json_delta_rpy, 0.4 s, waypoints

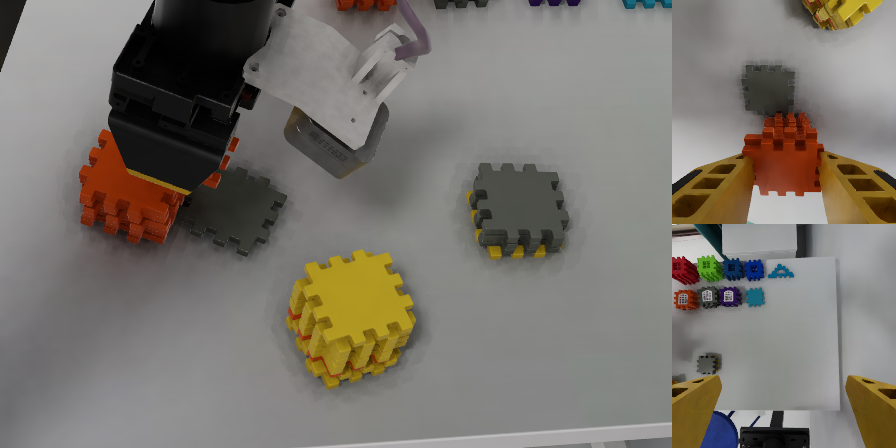R 276 -352 301, 46 1 -89, 0 -100 -2, 94. L 245 95 78, -1 1 -100, -90 44 1, 44. Camera -247 215 721, 54 -24 -81, -15 -97 19

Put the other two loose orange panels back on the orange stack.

{"right": {"position": {"x": 0.1, "y": 0.0, "z": 0.2}, "rotation": {"roll": 0.0, "pitch": -0.1, "yaw": 0.0}}, "left": {"position": {"x": 4.0, "y": 18.4, "z": 7.3}, "rotation": {"roll": -0.5, "pitch": -1.4, "yaw": 0.6}, "grip": 0.40}}
